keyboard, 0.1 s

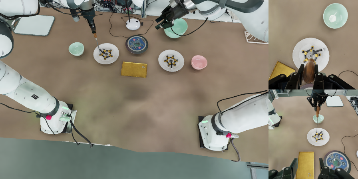R 138 626 672, -71 71 5, 7 0 100, 49. L -256 750 745, -2 100 -1, -38 0 92, 24. Camera 1044, 1 92 40, 100 -1 0

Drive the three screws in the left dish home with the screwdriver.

R> x1 L> x24
